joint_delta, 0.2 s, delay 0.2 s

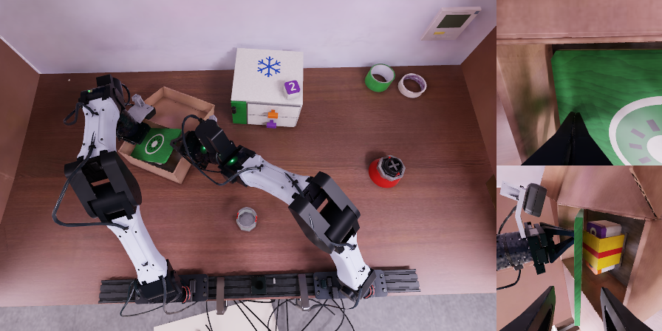R joints 46 124 88 8 -18 81, 380 229 142, 35 82 -45, -18 -41 -89, 41. L joints 15 131 114 -70 2 40, 439 369 77, 6 -3 -100, -41 -91 0, 0. Camera 29 34 894, 36 -1 -93, -2 -100 0

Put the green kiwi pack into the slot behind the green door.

R512542549496516508490
